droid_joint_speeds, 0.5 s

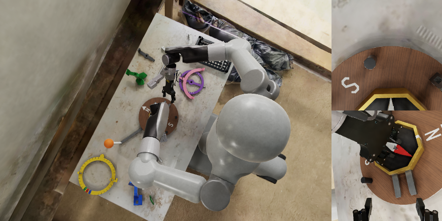R joints 37 41 -53 -77 24 43 69, 350 -110 99, -24 66 -71, 80 -28 -53, 69. L joints -79 8 120 -75 61 -50 -29, 358 13 49, 0 0 -100, 79 62 0, 26. Camera 256 127 1434, 6 -12 -99, -91 -42 0

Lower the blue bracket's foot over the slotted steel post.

[0.00, 0.00, 0.00, 0.00, 0.00, 0.00, 0.00, 0.00, -0.18, 0.29, -0.11, -0.44, -0.63, 0.34, -0.58, 0.63]
